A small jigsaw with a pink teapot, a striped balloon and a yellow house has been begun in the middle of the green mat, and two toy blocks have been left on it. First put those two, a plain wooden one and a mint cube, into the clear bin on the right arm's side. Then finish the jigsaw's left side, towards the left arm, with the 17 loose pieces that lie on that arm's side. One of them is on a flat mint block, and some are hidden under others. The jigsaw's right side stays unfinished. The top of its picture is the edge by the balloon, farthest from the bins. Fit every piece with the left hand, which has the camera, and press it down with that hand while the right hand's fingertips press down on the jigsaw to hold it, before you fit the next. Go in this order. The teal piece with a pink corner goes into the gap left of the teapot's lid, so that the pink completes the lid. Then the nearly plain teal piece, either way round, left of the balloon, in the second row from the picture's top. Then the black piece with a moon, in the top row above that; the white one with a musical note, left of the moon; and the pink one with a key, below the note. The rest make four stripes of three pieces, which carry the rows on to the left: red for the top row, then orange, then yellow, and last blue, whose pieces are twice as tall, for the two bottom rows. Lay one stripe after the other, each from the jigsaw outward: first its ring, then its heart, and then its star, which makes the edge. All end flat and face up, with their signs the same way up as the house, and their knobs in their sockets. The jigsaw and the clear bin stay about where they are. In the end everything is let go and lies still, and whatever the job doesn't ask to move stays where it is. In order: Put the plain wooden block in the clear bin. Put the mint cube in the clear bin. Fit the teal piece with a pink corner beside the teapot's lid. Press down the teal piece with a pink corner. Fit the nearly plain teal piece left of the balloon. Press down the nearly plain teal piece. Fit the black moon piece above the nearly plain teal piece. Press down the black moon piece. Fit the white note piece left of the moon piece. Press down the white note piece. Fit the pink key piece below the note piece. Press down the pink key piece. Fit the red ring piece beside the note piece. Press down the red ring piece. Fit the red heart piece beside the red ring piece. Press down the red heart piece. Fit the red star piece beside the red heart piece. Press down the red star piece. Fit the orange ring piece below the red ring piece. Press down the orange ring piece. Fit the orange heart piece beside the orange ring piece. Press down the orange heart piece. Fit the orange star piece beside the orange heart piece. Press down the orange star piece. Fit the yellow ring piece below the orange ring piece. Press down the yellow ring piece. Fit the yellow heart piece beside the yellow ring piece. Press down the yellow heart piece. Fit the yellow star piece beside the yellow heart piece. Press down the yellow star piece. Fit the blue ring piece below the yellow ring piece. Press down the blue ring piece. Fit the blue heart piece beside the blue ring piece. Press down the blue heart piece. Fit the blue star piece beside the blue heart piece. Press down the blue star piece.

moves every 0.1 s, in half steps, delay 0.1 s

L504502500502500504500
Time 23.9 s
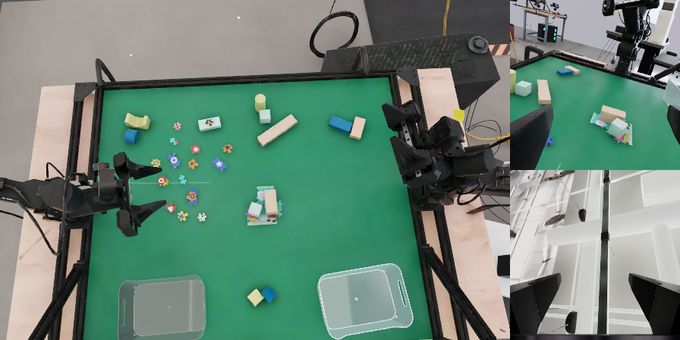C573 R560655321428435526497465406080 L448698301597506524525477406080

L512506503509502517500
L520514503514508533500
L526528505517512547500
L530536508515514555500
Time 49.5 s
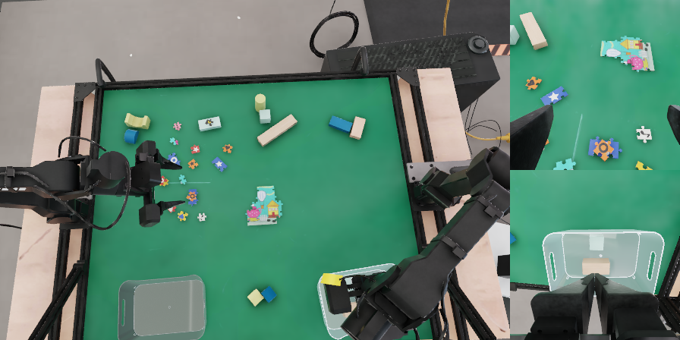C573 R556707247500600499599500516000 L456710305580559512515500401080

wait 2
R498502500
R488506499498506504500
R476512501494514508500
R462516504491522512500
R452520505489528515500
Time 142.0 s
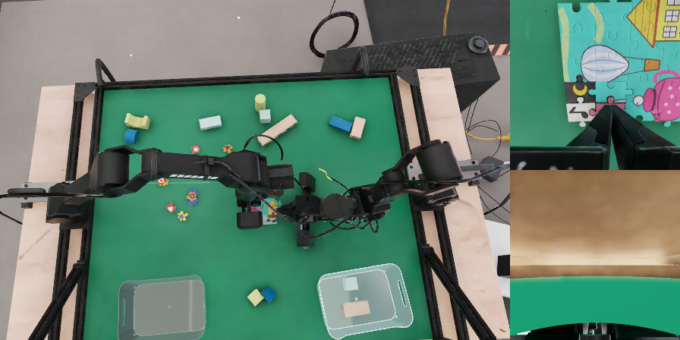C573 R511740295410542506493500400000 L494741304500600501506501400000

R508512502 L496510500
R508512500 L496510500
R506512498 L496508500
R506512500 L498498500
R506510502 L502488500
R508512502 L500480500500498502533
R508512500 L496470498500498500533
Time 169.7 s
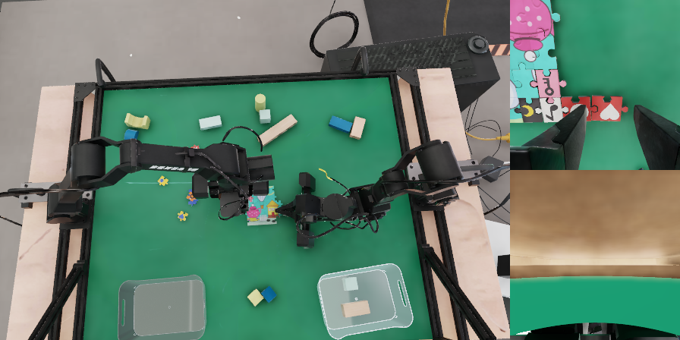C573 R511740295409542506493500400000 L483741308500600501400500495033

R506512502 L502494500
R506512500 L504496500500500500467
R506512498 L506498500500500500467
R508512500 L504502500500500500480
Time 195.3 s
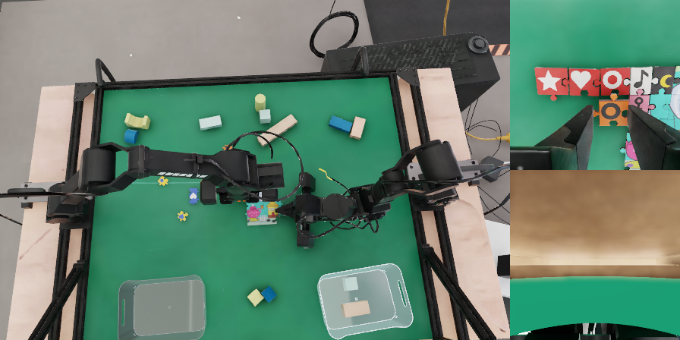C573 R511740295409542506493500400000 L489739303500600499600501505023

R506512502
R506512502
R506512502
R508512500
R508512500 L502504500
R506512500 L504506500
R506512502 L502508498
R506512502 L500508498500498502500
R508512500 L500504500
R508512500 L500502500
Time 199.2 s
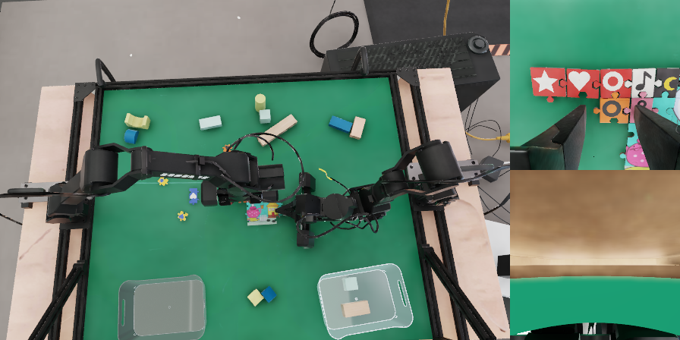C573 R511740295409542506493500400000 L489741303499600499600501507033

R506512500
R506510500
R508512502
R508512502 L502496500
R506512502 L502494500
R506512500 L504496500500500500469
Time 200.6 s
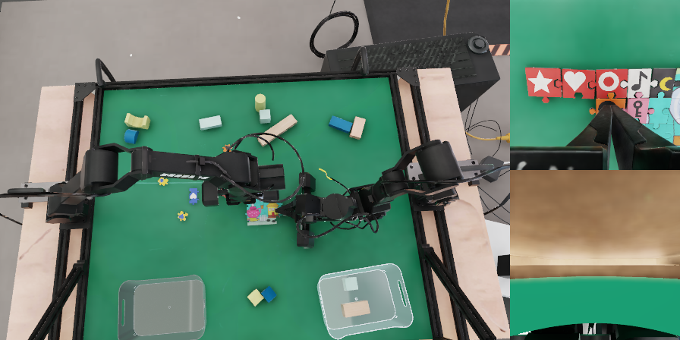C573 R511740295409542506493500400000 L490741303500600499600500507000

R506512500 L496510498
R506512500 L496510500
R508512500 L498508500
R508512500 L496508500
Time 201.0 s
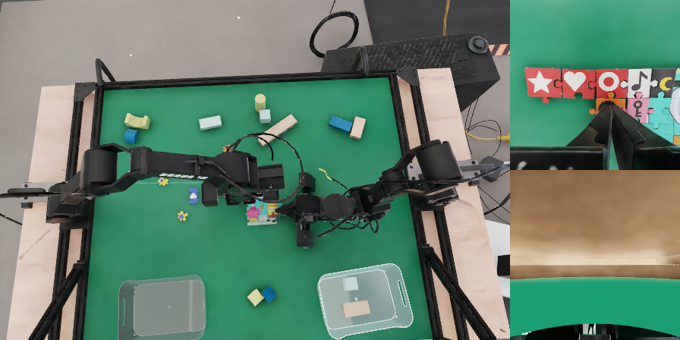C573 R511740295409542506493500400000 L490741303501600499600499507000

R506512502 L496508500
R506510502 L496508500
R506510502 L496508498
R508512500 L496510500
R506512498 L498508500
R506512502 L496508500
R506510502 L498508500
R508512502 L496510498
R506512500 L496508500
R506510502 L496508500
R506510502 L496508498
R508512502 L500498500
R508512498 L502486498
R506512500 L498478498500512502538
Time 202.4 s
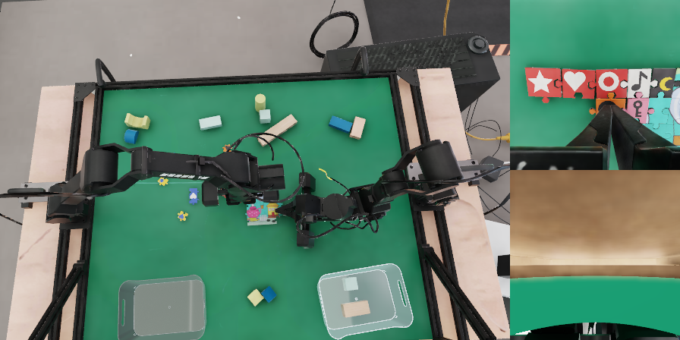C573 R511740295409542506493500400000 L490741303500600499600500507000

R506512500 L496470500500524500538
R508512500 L496482500500520500530
R508512500 L500494500500506498510
R506510500
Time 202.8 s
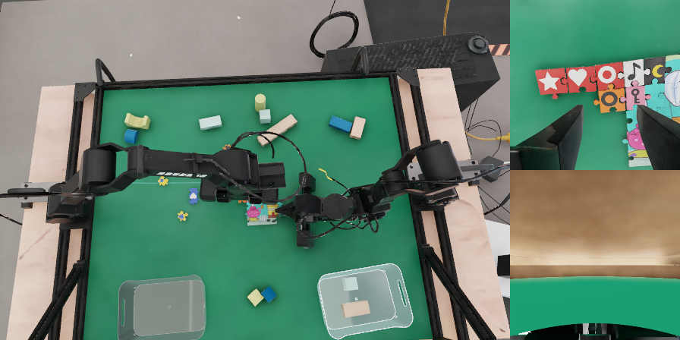C573 R511740295409542506493500400000 L489737303499600499600501495037

R506512500
R506510500
R508512500
R508512500
R506512500
R506512502 L499500510500502500500
R508512502 L494502540500508502500
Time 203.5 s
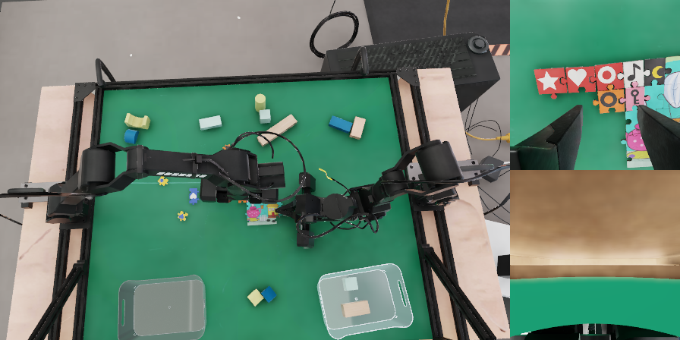C573 R511740295409542506493500400000 L489737303500600499600500497038

R508512500 L490502574500514500500
R506512500 L480504601500518500500
R506512500 L470506615502520500500
R508512500 L466504616502522500500
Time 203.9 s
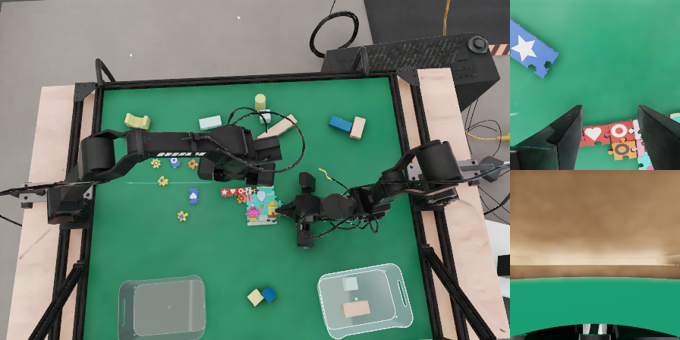C573 R511740295409542506493500400000 L486738318499600499599501487038

R508512500 L462504606502520500500
R506512502 L465502586502516500500
R506512500 L475504551500510500500
R506510500 L491502520
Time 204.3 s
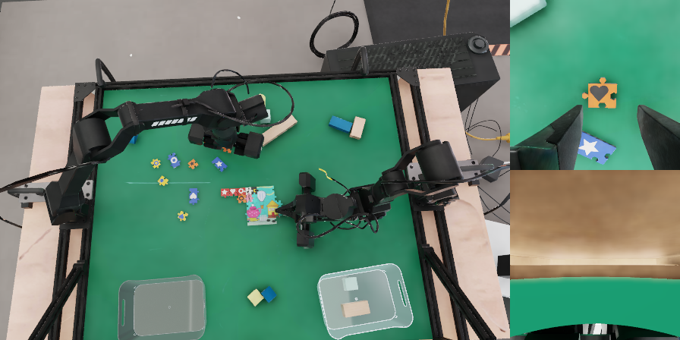C573 R511740295409542506493500400000 L479738338499600499597501475038

R508510500
R508514500
R506512502
R506512502
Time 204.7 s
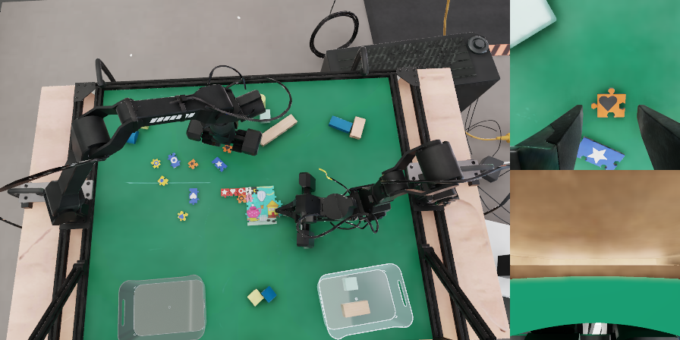C573 R511740295409542506493500400000 L479739339500600499596500474038

R508510500
R508512502
R506512500
R506512502
R506510500
R508512500
R506512500
R506512500
R506512502 L500502500
R508512500 L502508500
R508512500 L500510500
R506512500 L498512500
R506512500 L498510500
R506512500 L500510498
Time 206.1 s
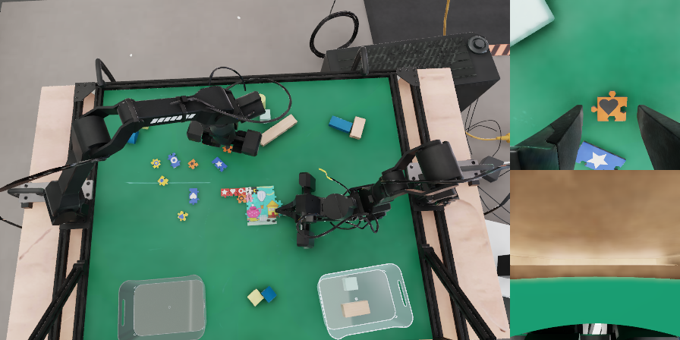C573 R511740295409542506493500400000 L479740339500600499596500474038

R508512502 L500510498
R508512500 L500508498
R506512500 L500504500
R506512500
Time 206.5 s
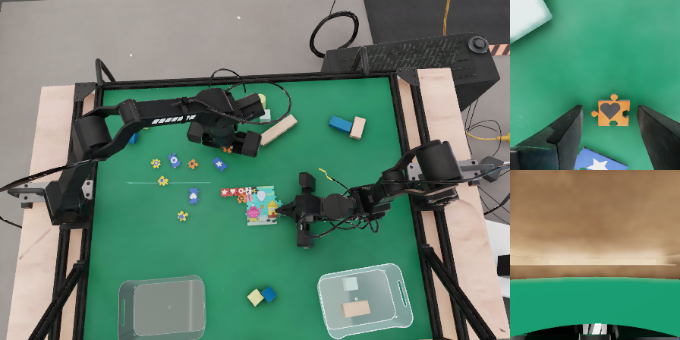C573 R511740295409542506493500400000 L479742339500600499596500474038

R506510500
R508512500
R506510500
R506512502
R506512500
R508514502
R508512500
R508510500
R506512500 L500500500500500500481
R506512500 L500500500500500502481
R506512500 L498502498500500502488
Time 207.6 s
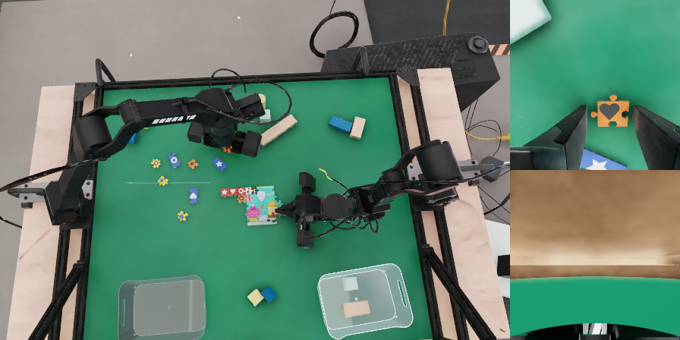C573 R511740295409542506493500400000 L479742339500600499596500474028

R508512500 L500502500500500500495
R508512502 L498502500500500500495
R506512500 L498502500500500500495
R506510502 L498484500500488500505
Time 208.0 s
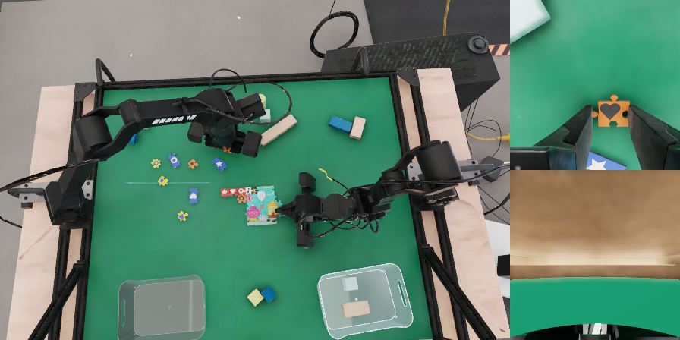C573 R511740295409542506493500400000 L479742339500600499596500474024

R506512502 L498466500500476500500
R508512502 L502472500500480500500
R508510500 L504486500500492498500
R506512500 L504498500
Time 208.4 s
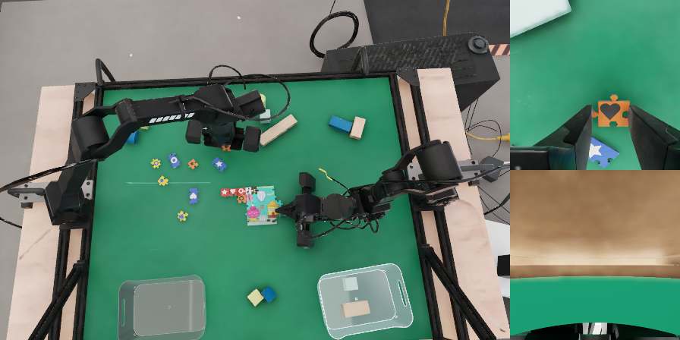C573 R511740295409542506493500400000 L478738339499600499599501485024

R506512502
R508512500
R506510500
R506512500
R506512500
R508512500
R508512502 L503500490
R506512500 L510500464500494500500
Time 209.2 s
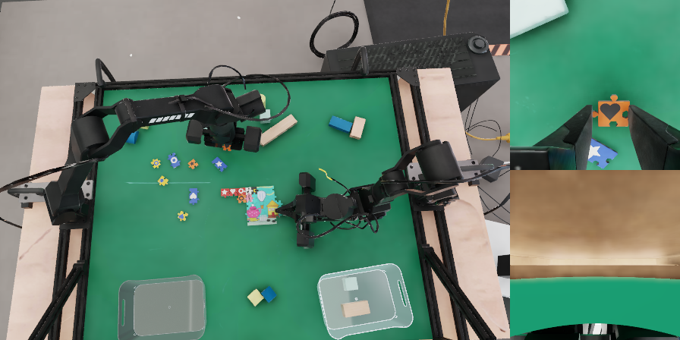C573 R511740295409542506493500400000 L479738339500600499599500485024

R508512500 L520504431498488500500
R506512500 L521506401498482502500
R506512502 L520504385498480500500
R506510500 L514506383498480500500
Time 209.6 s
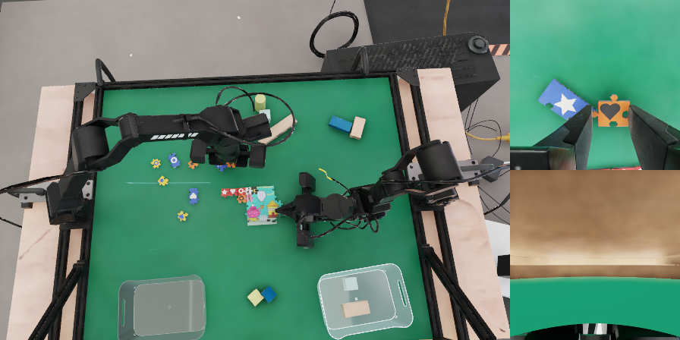C573 R511740295409542506493500400000 L482738324499600499600501493024

R508512500 L508506392498482500500
R508512500 L503504414500484500500
R506512502 L499502446500490500500
R506512500 L499500478
